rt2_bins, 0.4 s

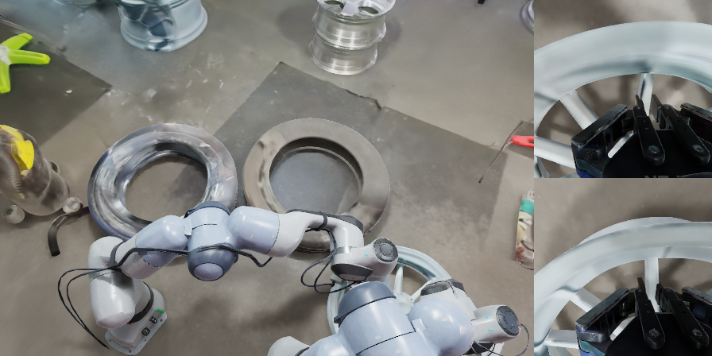R 305 -633 85, -2 10 -99, -97 24 4, 17. L 350 -365 77, -3 -2 -100, 100 -8 -3, 17. Camera -90 -215 1337, 48 22 -85, 42 -91 0

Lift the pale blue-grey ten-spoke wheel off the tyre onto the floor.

0 128 128 119 127 127 128 255 128 128 119 128 127 128 255
